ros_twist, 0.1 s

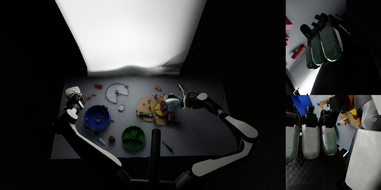R 447 -99 143, 26 8 -96, 37 -93 3, 27, tips 44 96 65, 48 46 73, 19 76 -1, 32 72 -13, 47 73 -29. L 452 501 51, 18 -25 -95, 80 60 0, 39, tips 14 -103 67, 19 -41 74, 9 -76 -4, 27 -74 -14, 44 -77 -30. Camera -31 42 1209, 42 2 -91, 5 -100 0

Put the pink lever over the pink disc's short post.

right_twist: {linear: {x: 0.000, y: 0.000, z: 0.000}, angular: {x: 0.00, y: 0.00, z: 0.00}}
right_gripper: {position: 0.007}
right_thumb: {thumb_x: 0.000, thumb_y: 0.000, thumb_z: 0.000}
right_index: {index_x: 0.000, index_y: 0.000, index_z: 0.000}
right_middle: {middle_x: 0.000, middle_y: 0.000, middle_z: 0.000}
right_ring: {ring_x: 0.000, ring_y: 0.000, ring_z: 0.000}
right_little: {little_x: 0.000, little_y: 0.000, little_z: 0.000}
left_twist: {linear: {x: 0.017, y: 0.007, z: -0.030}, angular: {x: 0.00, y: 0.00, z: 0.00}}
left_gripper: {position: 0.026}
left_thumb: {thumb_x: 0.002, thumb_y: 0.011, thumb_z: -0.002}
left_index: {index_x: 0.001, index_y: -0.010, index_z: -0.003}
left_middle: {middle_x: 0.000, middle_y: 0.000, middle_z: 0.000}
left_ring: {ring_x: 0.000, ring_y: 0.000, ring_z: 0.000}
left_little: {little_x: 0.000, little_y: 0.000, little_z: 0.000}
